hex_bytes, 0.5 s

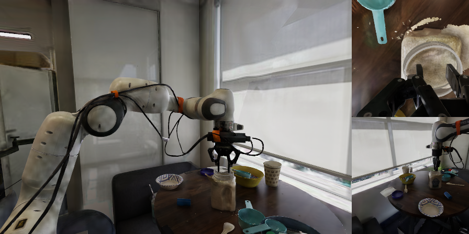R 205 294 731, 1 100 1, -95 0 31, 38. Camera 460, 0 8 100, 100 1 0

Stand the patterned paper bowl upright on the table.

709ADF80B7F980284BE7B
